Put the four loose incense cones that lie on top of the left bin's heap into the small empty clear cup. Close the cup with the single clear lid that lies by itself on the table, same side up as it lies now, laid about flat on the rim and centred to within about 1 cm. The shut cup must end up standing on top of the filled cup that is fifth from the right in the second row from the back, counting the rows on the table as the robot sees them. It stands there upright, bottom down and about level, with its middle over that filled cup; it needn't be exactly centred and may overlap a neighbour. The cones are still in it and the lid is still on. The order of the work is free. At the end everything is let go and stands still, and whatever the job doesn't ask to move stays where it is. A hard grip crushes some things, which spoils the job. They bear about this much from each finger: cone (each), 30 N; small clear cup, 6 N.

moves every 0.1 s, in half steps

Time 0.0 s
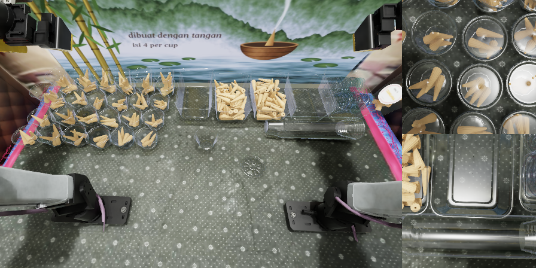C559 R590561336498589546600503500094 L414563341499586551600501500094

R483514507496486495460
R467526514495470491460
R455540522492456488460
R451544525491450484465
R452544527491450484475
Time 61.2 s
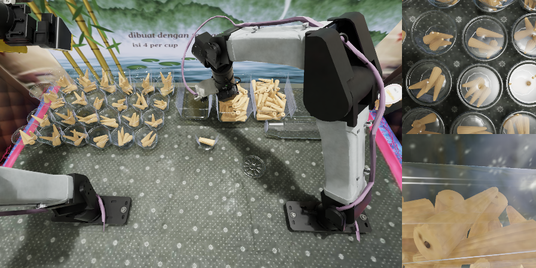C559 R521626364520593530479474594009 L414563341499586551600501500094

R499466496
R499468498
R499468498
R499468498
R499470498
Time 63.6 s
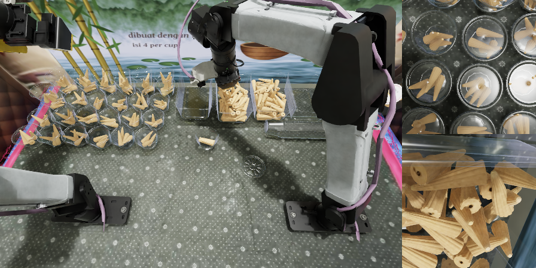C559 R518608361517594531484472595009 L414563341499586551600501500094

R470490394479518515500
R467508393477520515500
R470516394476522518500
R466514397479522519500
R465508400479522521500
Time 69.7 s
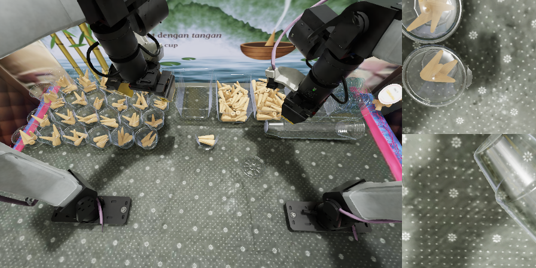C559 R556598321496600508570497571019 L465588329501598519598503480085

R582494496507514508500 L553534482487502504500
R563494495508510506500 L542528487489500504500
R561494494508508506500 L543524491489500504500
R564496491506508506500 L548522492490500501500
R581494492507512508500 L557526487488502502500
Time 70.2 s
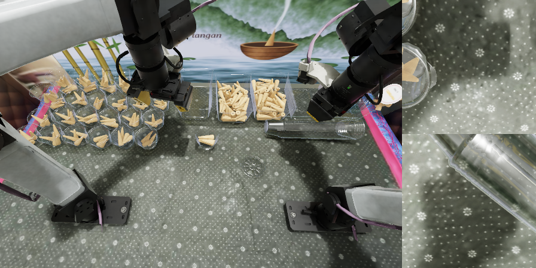C559 R573596321493599512581498559019 L476594326499599511597503476085

R563496493507508504500 L542524487490500501500
R556496491508504506500 L541524490490498503500
R560494492508506506500 L543526491492498502500
R579492492509512508500 L555532489492500502500
R559492494507506504500 L543528489494500502500
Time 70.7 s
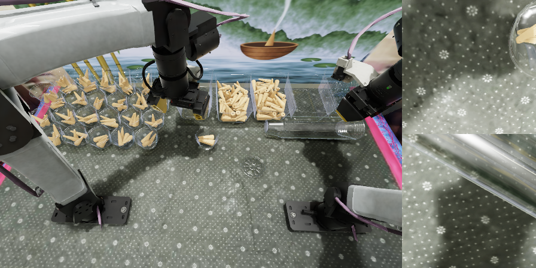C559 R589595320492599515589500546019 L485600324499600506596503474085

R556490498510504505500 L541528491
R557488503510504505500 L542528493
R568486504512510505500 L546532494
R561486506511506503500 L542532493
R533490506509500503500 L537528497
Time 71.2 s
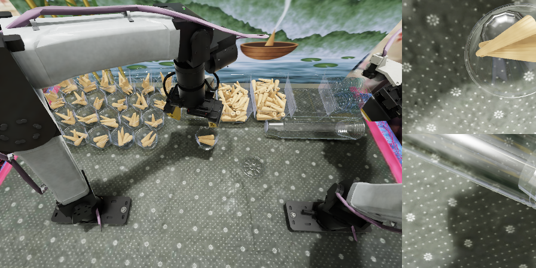C559 R600594319490598518593502538019 L493606323499600505596502473085

R512492507509494501500 L533524498
R501494504506494500500 L529520498
R499494504506494500500 L524520497
R501494504506496500500 L520516498
R501494504506496498500 L516516497
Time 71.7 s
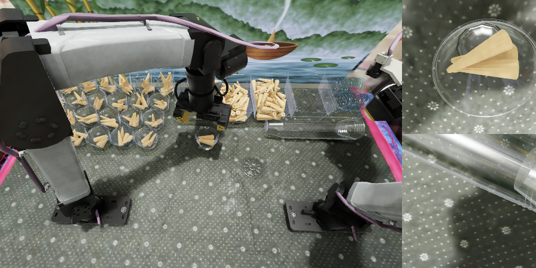C559 R602594319489598519592503539019 L498610323500600506597502474085

R501494504506498498500 L516514497
R501494504 L513516496
R503496503 L513516496
R503496503 L509512495
R503496503 L505508496
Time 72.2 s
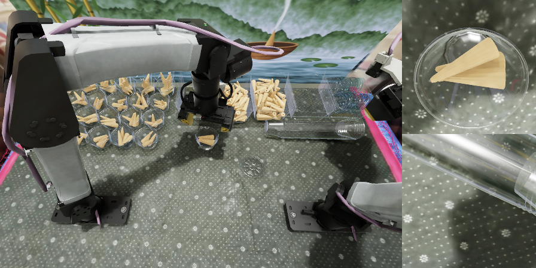C559 R601593319488597520592503540019 L501612323500600506597502474085

L501504498
L499504496
L499506496
L499506496
L497504497
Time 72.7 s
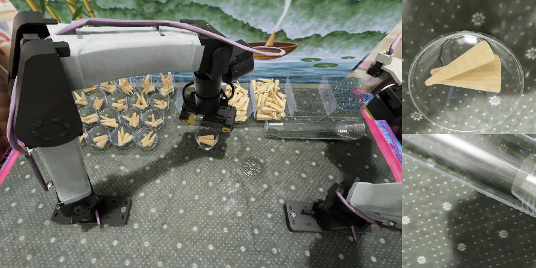C559 R602593319489597521592502540019 L502612323500600506597502475085

L494500495
L494498495
L495498497
hold
hold
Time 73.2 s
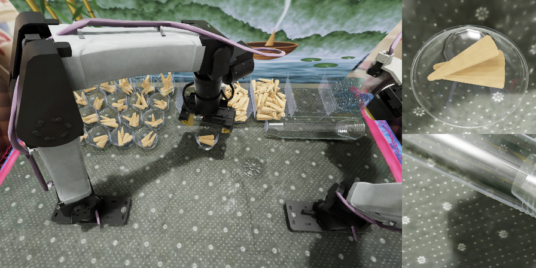C559 R602593319489597521592502540019 L502612322498600505597503475085

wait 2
L501524502
L501544502
L499548502
L499552502
L504548505
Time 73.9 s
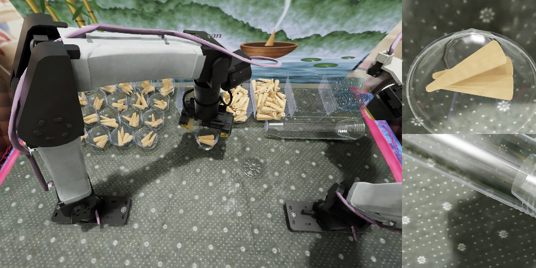C559 R602593319489597521592502540019 L501618322498600505597503475085

L503546503
L501544504
L501538504
L501534504
L501534502
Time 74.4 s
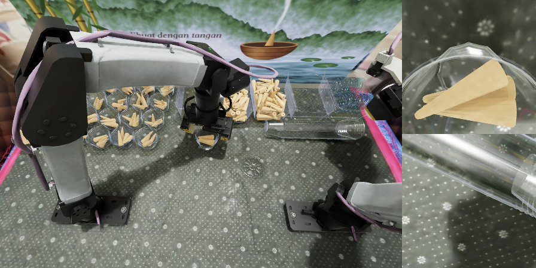C559 R602593319489597521592502540019 L502623322499600505597503475085

L499534502
L498534501
L498528501
L498522501
L496516501
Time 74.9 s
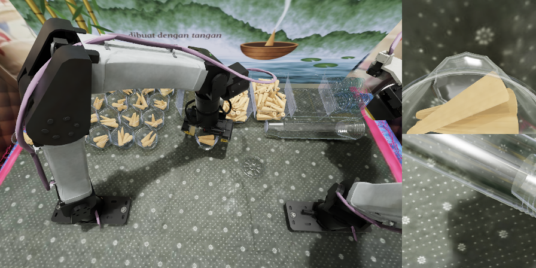C559 R602593319489597521592502540019 L502626322499600505597502475085

L496516499
L496516499
L496514499
L498508501
L498504501
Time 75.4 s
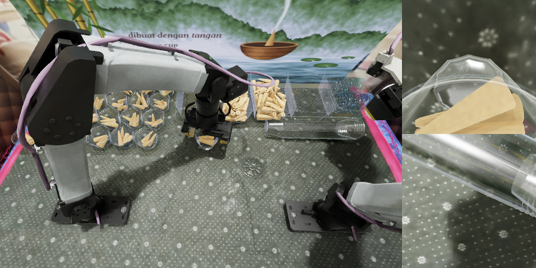C559 R602593319489597521592502540019 L501627322498600505597503475085

hold
hold
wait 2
L498498501498500501495
L498498501498498501495
L500498500498498501495
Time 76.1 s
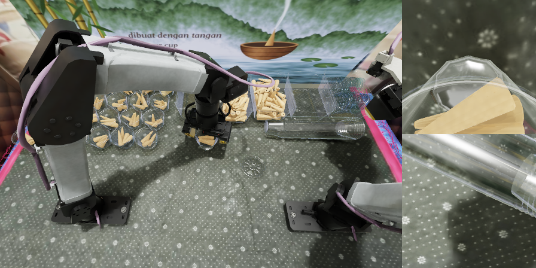C559 R602593319489597521592502540019 L502628322499600505597503475080

L499498498498500501495
L499498498498500501495
L500498500500500500495
L502498499500500500495
L502498499500500500495
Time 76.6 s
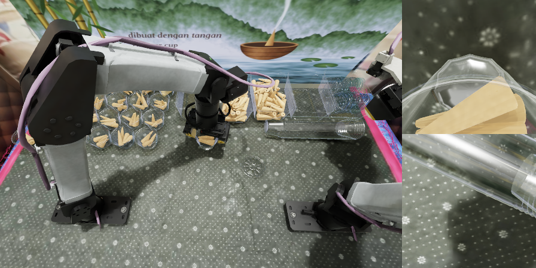C559 R602593319489597521592502540019 L501628322498600505597503475072

L502498499500500500495
hold
L502498501
L503498503
L502498501
hold
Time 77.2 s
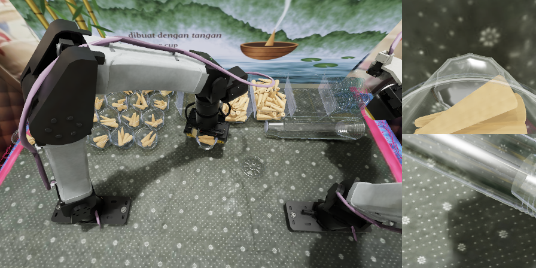C559 R602593319489597521592502540019 L501628322498600505597503475068

hold
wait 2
L500484500
L500470500
L500440500
L498418499
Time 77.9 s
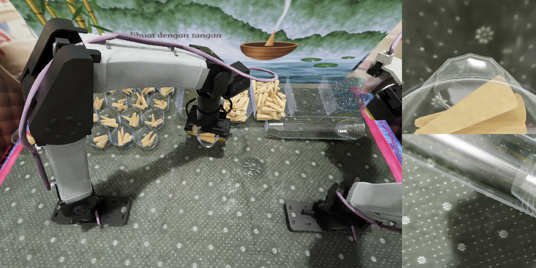C559 R602593319489597521592502540019 L502623323498600505597503475068

L495432497
L490454495
L484476490
L489480491
L494480495
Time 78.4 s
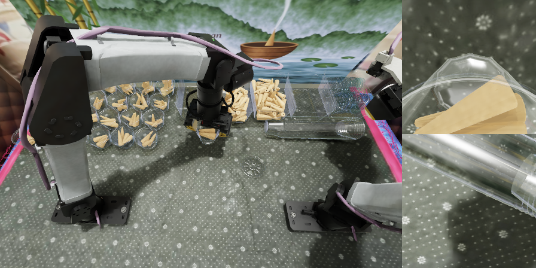C559 R602593319489597521592502540019 L502619322497600504597504475068

L495480497
L498482499
L498488499
L498496499
hold
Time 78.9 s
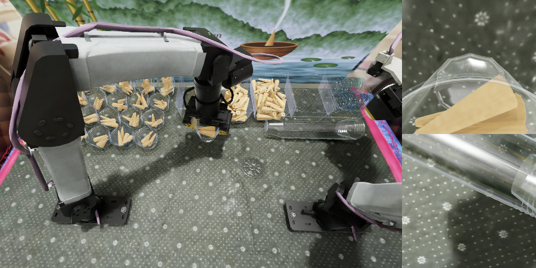C559 R602593319489597521592502540019 L502616322499600505597503475068

L498506499
L498506499
L499506498
L499504498
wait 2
L500476500
L498450501
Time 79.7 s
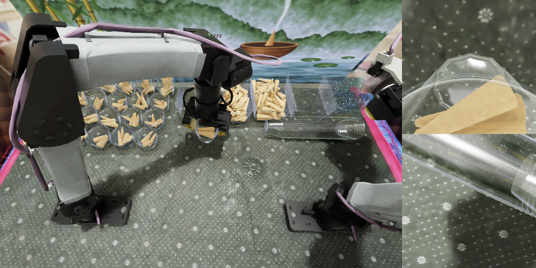C559 R602593319489597521592502540019 L501616322498600505597503475068

L481412508
L465386517
L436402522502506499500
L413430525501512504500
L404458521500516506500
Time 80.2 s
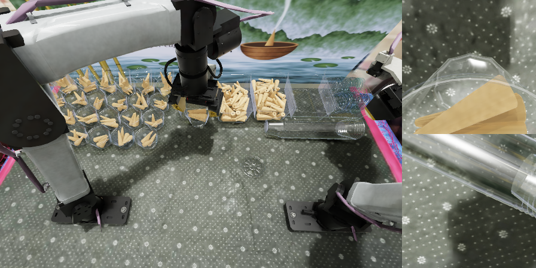C559 R602593319489597521592502540019 L493599326500600506597501476068

L406482522500520508500
L408496526500520508500
L409498530502520508500
L440496523504518505500
L443494524505518503500
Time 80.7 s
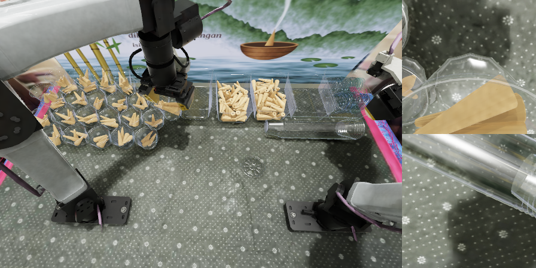C559 R602593319489597521592502540019 L476598331497600506595505470068

L437496526505520503500
L420498531505520503500
L440496531507516502500
L445494532509518501500
L441496533507518502500
